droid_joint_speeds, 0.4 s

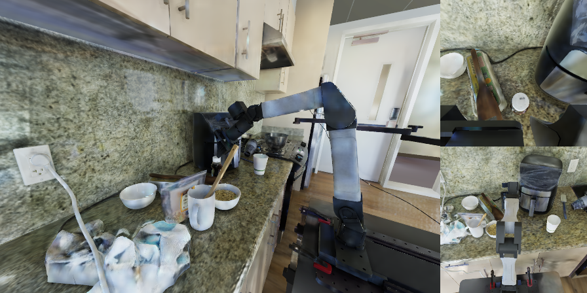R joints -9 104 89 -28 -10 -7, 482 -52 175, 74 5 -67, 5 -100 -3, 61. Camera 127 526 392, 52 -81 -26, -84 -54 2

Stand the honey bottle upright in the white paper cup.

[-0.01, 0.09, -0.02, 0.10, 0.04, 0.00, 0.16]
